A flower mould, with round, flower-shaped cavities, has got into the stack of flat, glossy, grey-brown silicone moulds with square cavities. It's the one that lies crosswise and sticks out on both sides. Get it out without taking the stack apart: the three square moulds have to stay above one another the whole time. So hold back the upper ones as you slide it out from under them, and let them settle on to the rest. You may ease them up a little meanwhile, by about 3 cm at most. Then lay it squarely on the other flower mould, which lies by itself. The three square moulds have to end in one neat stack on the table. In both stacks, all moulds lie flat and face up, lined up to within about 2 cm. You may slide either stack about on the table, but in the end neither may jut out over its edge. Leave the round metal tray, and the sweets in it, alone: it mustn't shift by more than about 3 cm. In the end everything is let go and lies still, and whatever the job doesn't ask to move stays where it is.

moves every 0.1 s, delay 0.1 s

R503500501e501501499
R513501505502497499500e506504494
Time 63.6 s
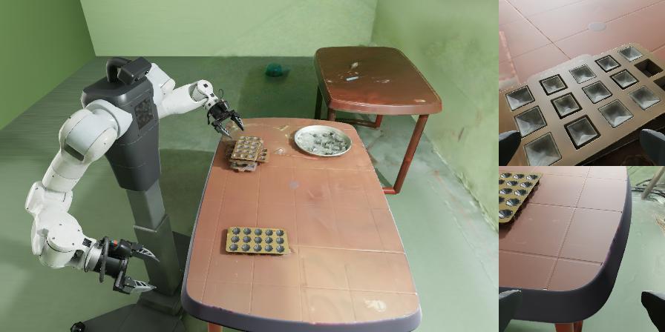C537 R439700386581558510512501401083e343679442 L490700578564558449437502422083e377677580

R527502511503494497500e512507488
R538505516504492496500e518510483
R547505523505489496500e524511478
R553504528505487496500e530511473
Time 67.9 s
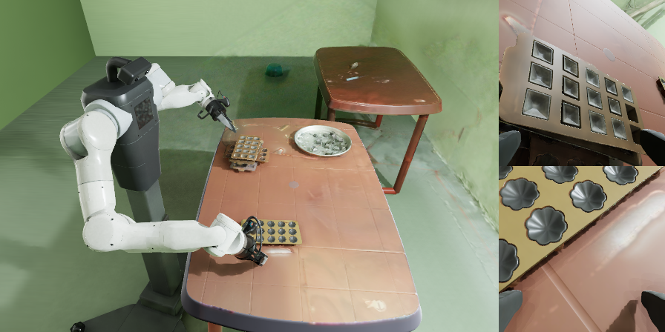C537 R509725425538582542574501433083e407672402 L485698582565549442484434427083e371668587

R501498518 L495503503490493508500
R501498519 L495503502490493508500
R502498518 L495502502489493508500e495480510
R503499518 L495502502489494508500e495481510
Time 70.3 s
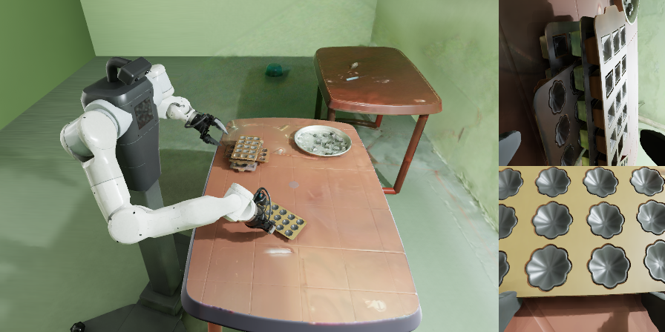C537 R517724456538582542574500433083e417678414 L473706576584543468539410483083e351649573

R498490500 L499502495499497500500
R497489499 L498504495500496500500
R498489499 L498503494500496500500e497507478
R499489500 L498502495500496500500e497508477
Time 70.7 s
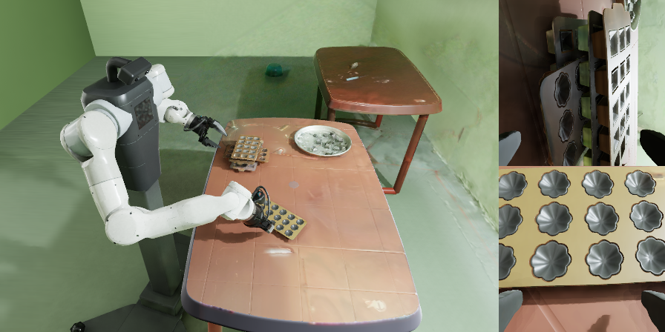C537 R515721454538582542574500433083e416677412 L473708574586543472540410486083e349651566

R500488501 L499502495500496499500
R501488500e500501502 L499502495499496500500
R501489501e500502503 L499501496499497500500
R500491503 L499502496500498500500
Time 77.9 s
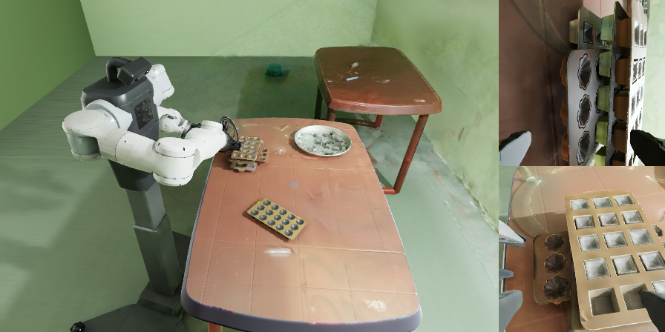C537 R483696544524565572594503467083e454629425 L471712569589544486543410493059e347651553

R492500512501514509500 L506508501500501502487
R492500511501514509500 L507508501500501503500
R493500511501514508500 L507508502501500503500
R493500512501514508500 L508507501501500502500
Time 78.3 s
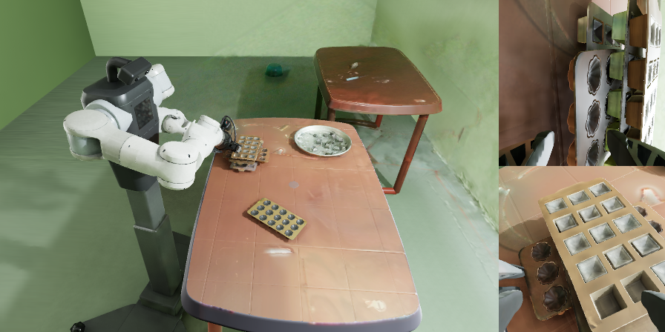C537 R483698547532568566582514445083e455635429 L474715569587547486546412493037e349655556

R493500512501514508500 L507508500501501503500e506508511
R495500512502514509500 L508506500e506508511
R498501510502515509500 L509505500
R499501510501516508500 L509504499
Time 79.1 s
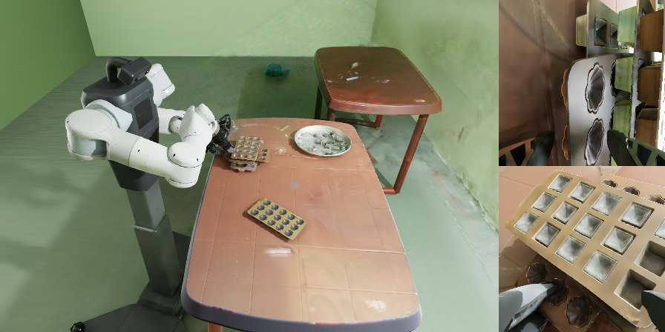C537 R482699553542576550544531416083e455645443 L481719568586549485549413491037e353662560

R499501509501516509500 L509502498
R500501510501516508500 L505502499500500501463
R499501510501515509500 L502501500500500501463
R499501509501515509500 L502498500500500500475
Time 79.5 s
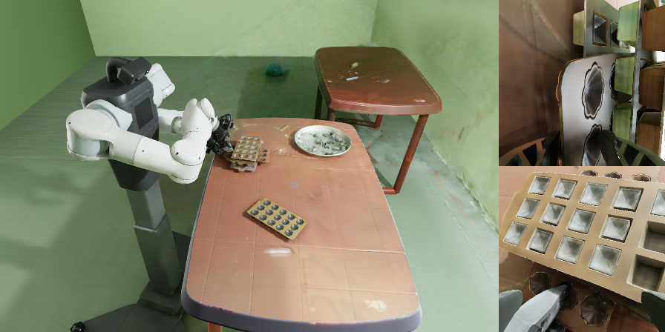C537 R482700557542581540519535408083e455648452 L483720568585550485550414491026e355664561

R499501509501516508500 L501499500500500500475
R498502510501516508500e500494522 L501495500499500493475
R498502510501516509500e500490521 L501491500498500487490
R501505504499509504500 L498493500497500488477
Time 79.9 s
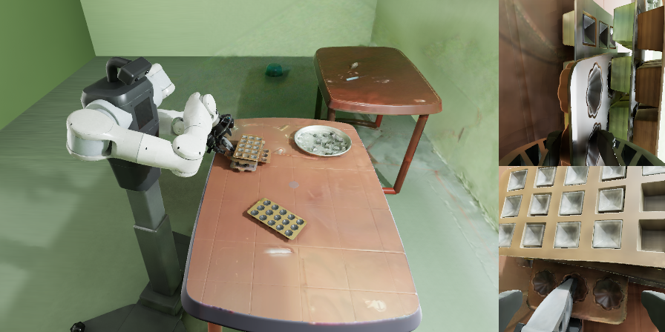C537 R481700560540585533495538407083e454649460 L484718568588546485545411491024e355664561

R500509501498502502500 L498493501497500489479
R499508500 L498497501499500494480
R498508501e502493503 L498498501499499496482
R498509501499500500500e502491504 L498495500499500494482
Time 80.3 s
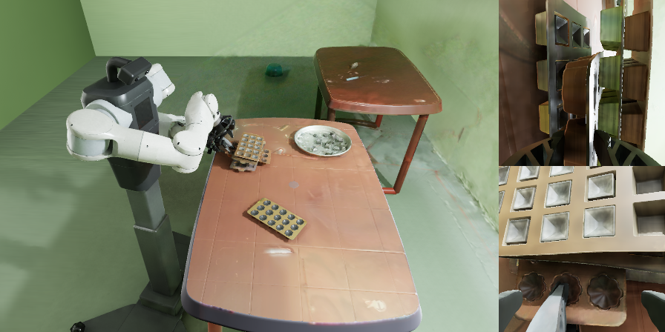C537 R481703561539588528486536408083e454647464 L484714568594530484530405495018e354664558

R501507499 L498496500499500494483
R500507501499500500500 L498497500499500495490
R501508501 L499496499499500496490
R500508501499500500500 L499495498499500496490
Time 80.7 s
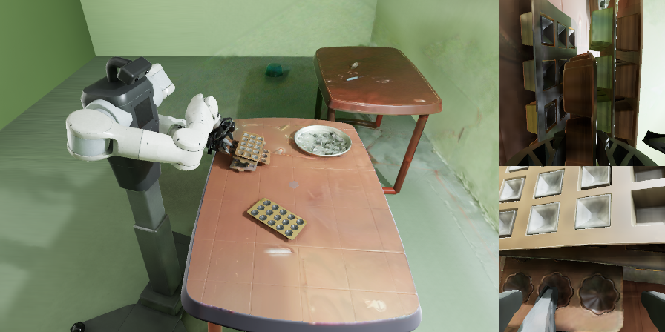C537 R481707560539588526486534407083e454646465 L484712568596522483522403496016e354664557

R499507501e501495504 L500493498498500495490
R500505501e501494503 L501495499499500497490
R504503499499500498500 L501497499
R503503499 L501496499
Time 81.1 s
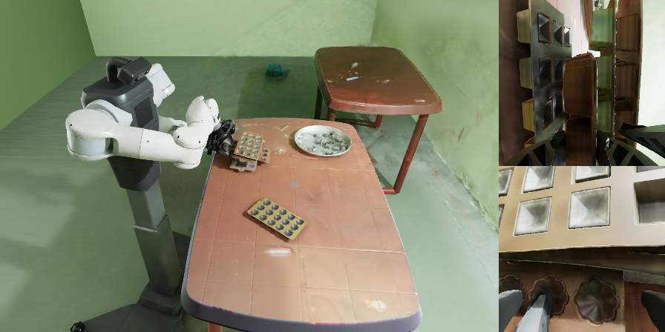C537 R481709560539588525485533407083e454645466 L483711567597519483519402497016e354664557

R502503500499500499500 L502496500
R502503500 L502495500
R501503501499500499500 L502496500
R501502501 L501497500
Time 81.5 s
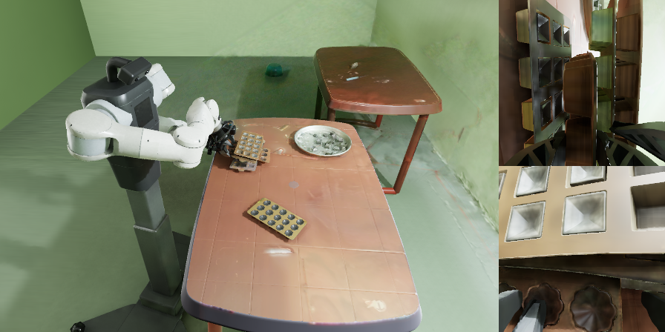C537 R483710560541588524485532406083e454645466 L483711567597519483518402497016e354664556

R501502501
R502502500500500498500
R502501500
R501501501499499499500
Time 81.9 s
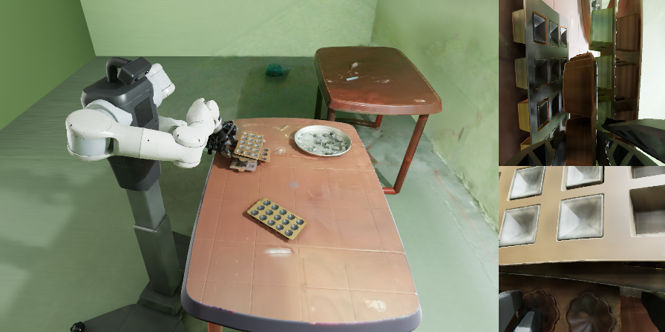C537 R484711560542588523485532406083e454645467 L483711567597518483518402497016e354664556

R502501501499499498500
R503501500
R503501500
R503500500499500499500
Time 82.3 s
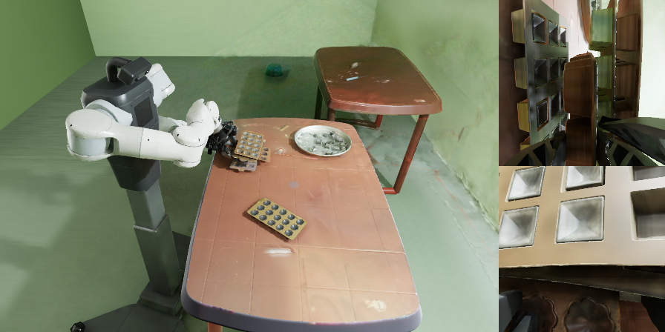C537 R485712560544587523486531406083e454645467 L483711567597518483518402497016e354664556

hold
hold
hold
hold
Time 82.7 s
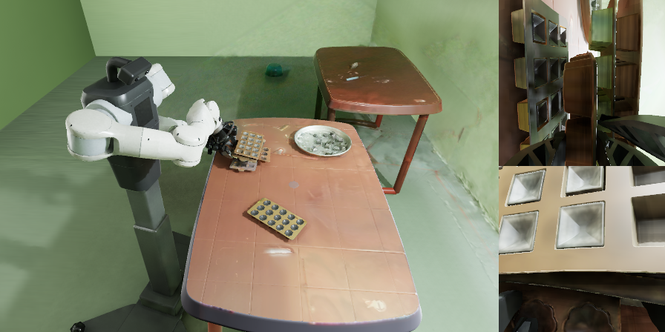C537 R485712560544587522486531406083e454644468 L483711567597518483518402497016e353663556

L494500501
R500501500 L488500502
R500502500 L485502504
L486502504
R499502501 L485502504
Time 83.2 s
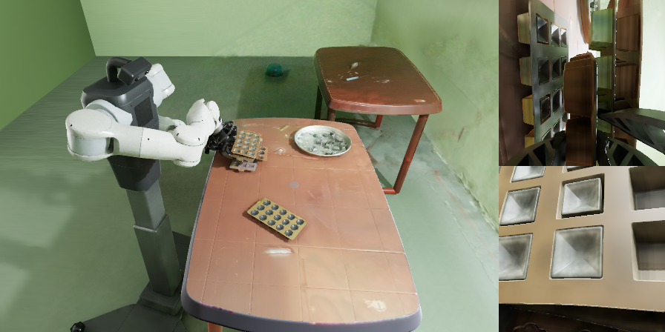C537 R485712559545587522487530406083e454644468 L479710568597517483517401497016e352661556

R499502501 L484503503
L484504504
R501502500 L485504504
R505502498 L484503504
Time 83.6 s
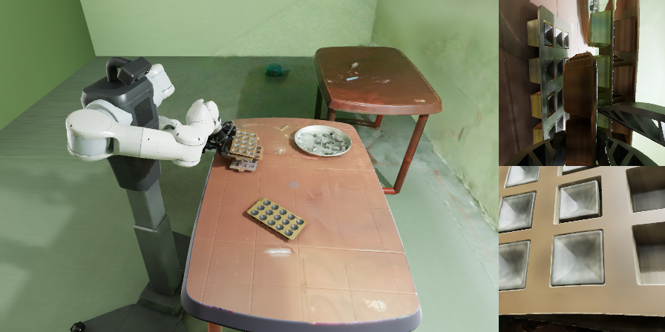C537 R484713560544587522487530406083e454645468 L474709569597517483517401497016e349657555

R503502499 L484504505e494487503
R501502499 L483504505e495488503
R501503499 L484504504
R501503500 L484504503
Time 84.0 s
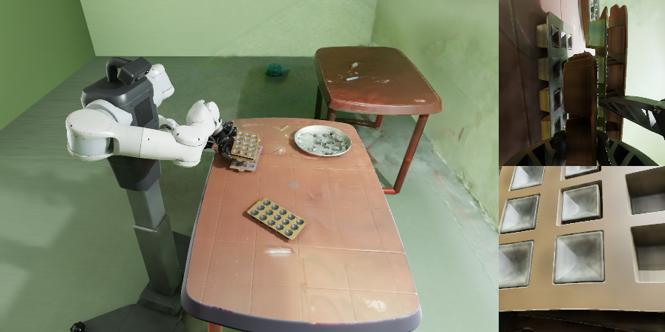C537 R485713560544587522487530406083e454645468 L468709571597517483516401497017e347652555

R501503500 L484504504
R501503500 L483504505
R500502500 L484504505
R500502500 L484504505
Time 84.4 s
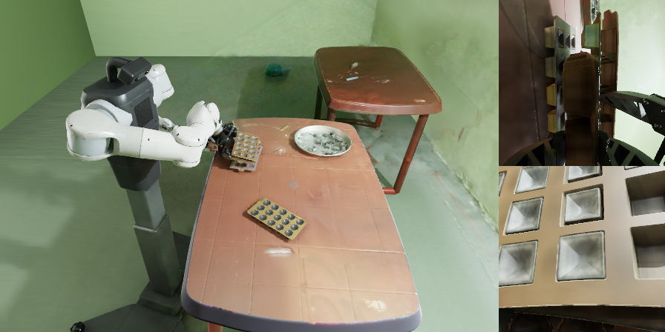C537 R485714560544587522487530406083e453645468 L463709572597517483516401497017e346648554

R501502500 L484503504
R501503500 L483503504
R501503500 L484504505
R500503500 L484504505e498496492
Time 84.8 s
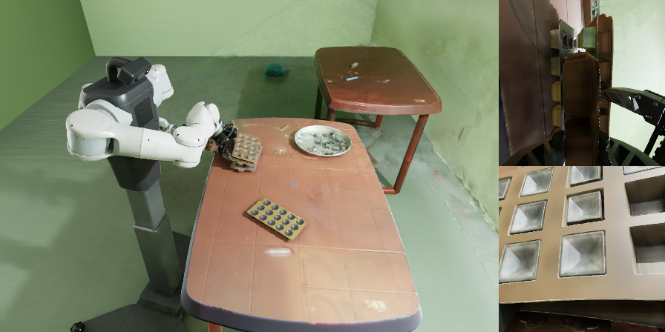C537 R485715560544587522487530406083e453646468 L457709573597517483516401497018e345645554

R500503500 L483504505e498496491
R501503500e498507499 L483504505
R501503500e498507498 L483504505
R500503500 L483505504
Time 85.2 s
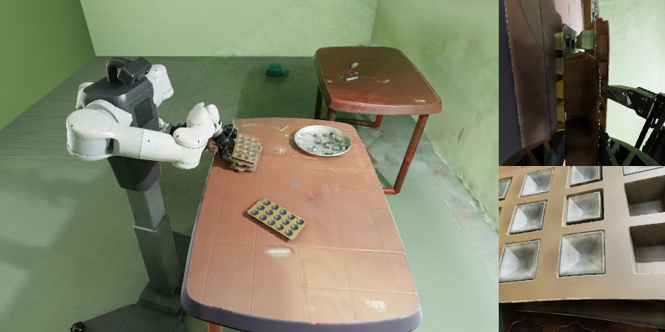C537 R485716560545587522487530405083e453647468 L451709574597516483516401497018e344643551

R501502500 L483505504
R501502500 L482505505
R501502500 L482505505
R498502500501500501500 L482506504e499498492
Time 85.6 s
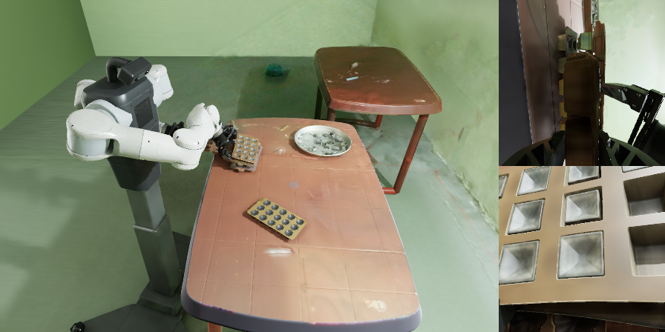C537 R485717560544587522487530406083e452648468 L446708576597516483516401497018e343640551

R494502501502500503500 L483506504e500499491
R491501502502500504500 L483505505
R489499505502500504500 L483505504
R492493504 L484503504500500501490
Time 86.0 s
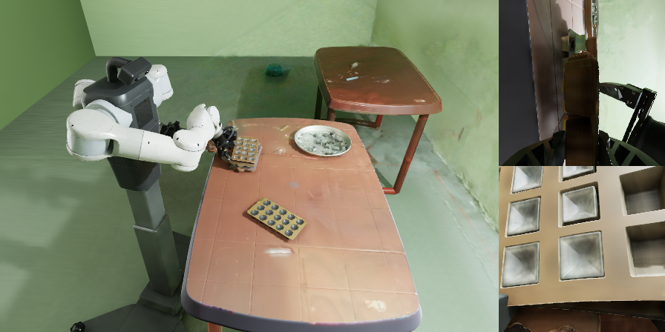C537 R484718560542588522485531406083e452649468 L440708577597516483515401497017e343639549

R494487503 L487499504
R496483502 L488497503500500500490
R497486502 L490498502e500499492
R498487500 L492498502500499500490e500500491
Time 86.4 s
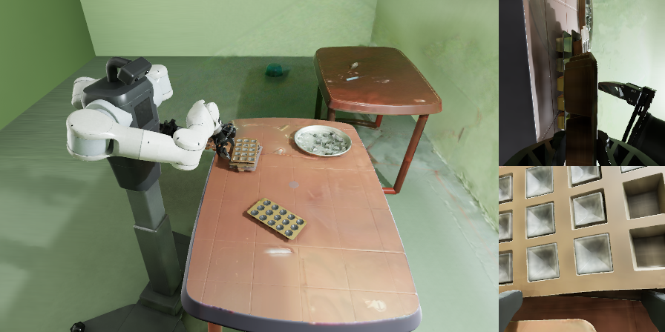C537 R482713560540589523485531406083e453647467 L436706578598513482513401497017e342637549

R498485499501499500500 L494494503500499499490
R499484498502499499500 L495493503500500499490
R499487499 L495494503
R499487498502499499500 L496494502499500500490
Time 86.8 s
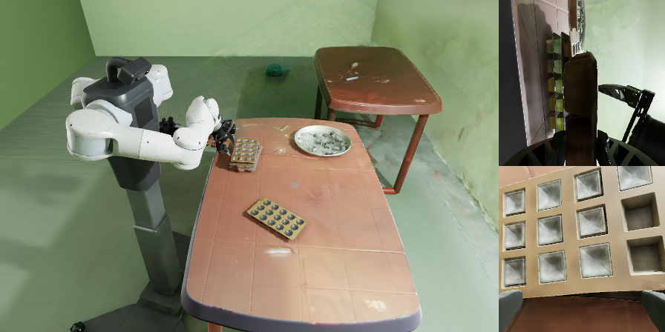C537 R483708559541588524485532406083e454645465 L435702579598510483510401498017e342636547

R500485497502499498500 L497492502499500499490
R501485496e506485492 L498492502500500499490
R500487498501499498500e505484494 L498494501500499499490e500499494
R501487497501498497500 L498494501e500499494
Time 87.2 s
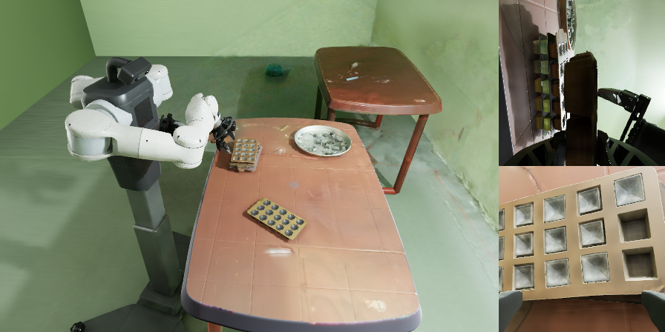C537 R483704557542587525486534407083e455642463 L435698579598507482507400499017e342634547

R499487496502498498500 L498493501500500499490
R500485496 L498491502500500498490
R500487498501499498500 L497494502
R499493500e502490497 L497499502
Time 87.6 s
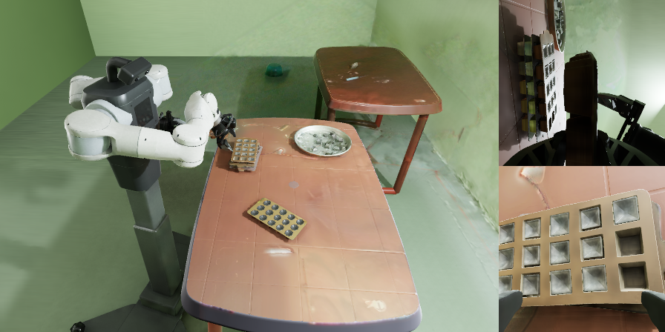C537 R485699555545585527488535407083e457639460 L435693580599503483503400499017e342634546

R497497501e502492498 L498503501
R497499500 L498504500
R496499501 L498504500
R497500501 L498504501
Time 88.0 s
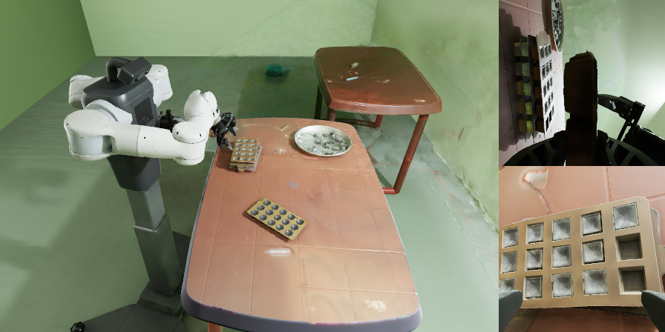C537 R485697555546585527489535407083e457636459 L435692580599502483502400499017e342633545

R497500501 L498504501
R498500501 L498503501
L498502500
L499502500
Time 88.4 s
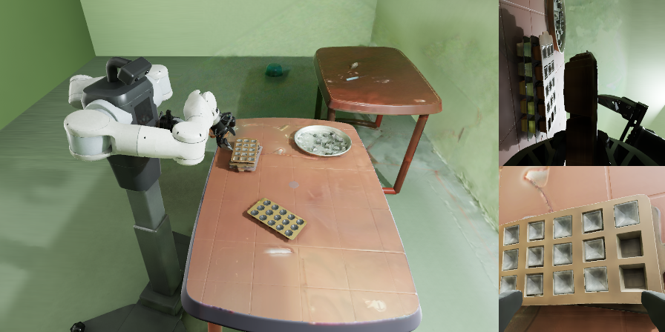C537 R485697555546585527489536407083e457636459 L435693580599503483503400499017e342633545

hold
hold
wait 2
R502501495e501499496
R510504479497502499500e502496488
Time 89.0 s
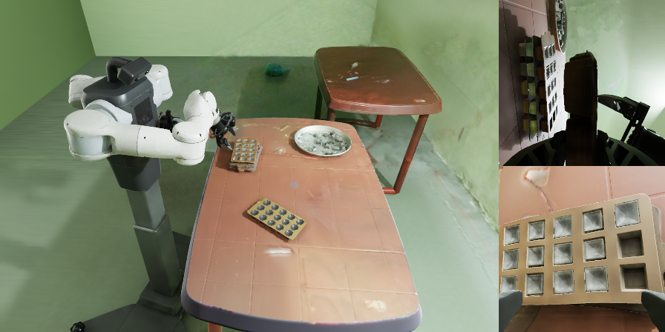C537 R485697555545585528489536407083e457636458 L434693580599504483504400499017e342633545

R522508456493505497500e503490477
R529510435490508496500e503484467
R533510415487511495500e501478458
R533506400486513495500e497473451
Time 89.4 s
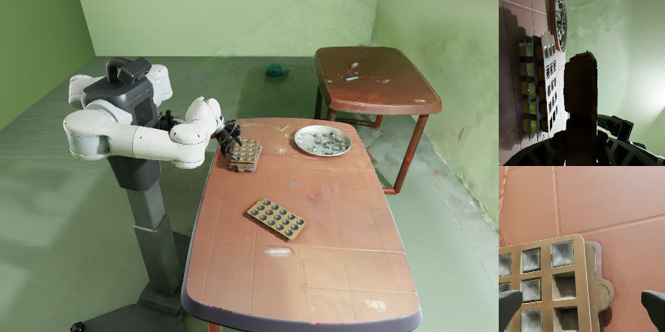C537 R494701534551585514482527405083e458631447 L434693580599504483504400499017e342633545

R529501387486514495500e491469445
R522495379486516496500e484466442
R510491376487519498500e477465442
R498486379489520498500e469467444
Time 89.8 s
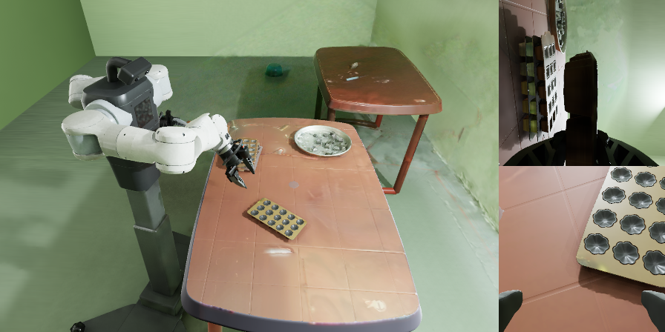C537 R504701487555582486462510408083e453619425 L434693580599504483504400499017e342633545

R486484387491520499500e463470447
R475485399494520501500e458474452
R468486413497519501500e456479457
R464488429499517501500e456484464
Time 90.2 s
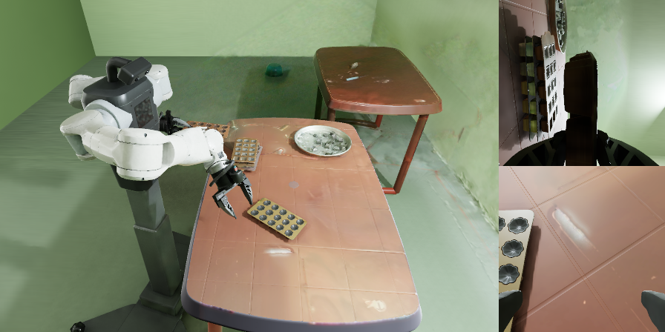C537 R497696442547580462437500423083e438608404 L434693580599504483504400499017e342633545

R464492446500515501500e460489472
R468494461501512501500e467494479
R475497475501509501500e474497485
R486498487501505500500e485498492
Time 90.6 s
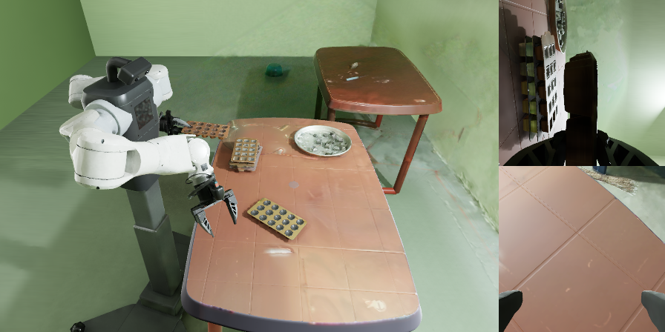C537 R483693421537581454422500437083e423604392 L434693580599504483504400499017e342633545

R495499495e494499497
R499499498
hold
hold
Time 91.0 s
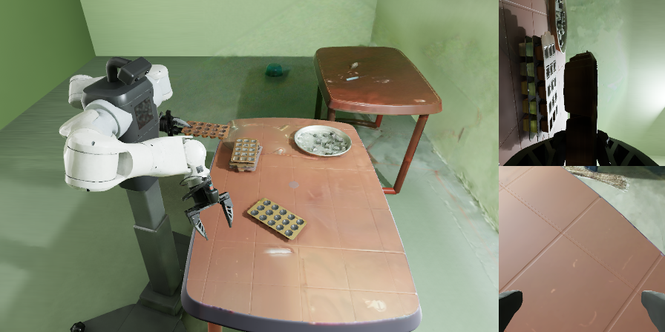C537 R481693419536581453421500439083e420604390 L434693580599504483504400499017e342633545

hold
L502500499499500499490e500502502
L509502495498501497490e501507504
L519505489496501495490e502514507
L530507482494500493490e504521510
L539507475492501490490e506528514
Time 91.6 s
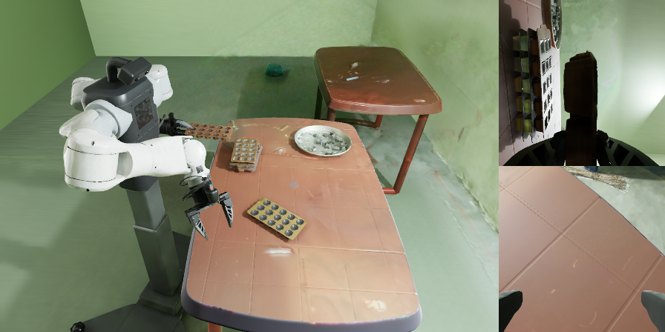C537 R481693419536581453421500439083e420604390 L440695577598498482499400503017e343638548

L547504467490502489490e510534517
L553502461488502489490e514539518
L558497454487504488490e520544519
L562492447486505488490e526547521
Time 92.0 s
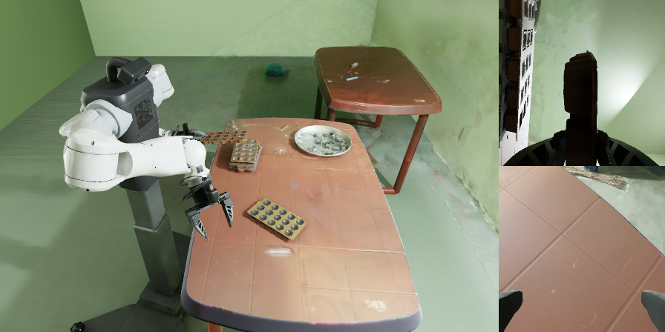C537 R481693419536581453421500439083e420603390 L460697563596481482484403518017e348652555

L562487441485506490490e532547521
L560481434486508492490e539546521
L556476428487510493490e546545520
L549472423489513494490e552542520
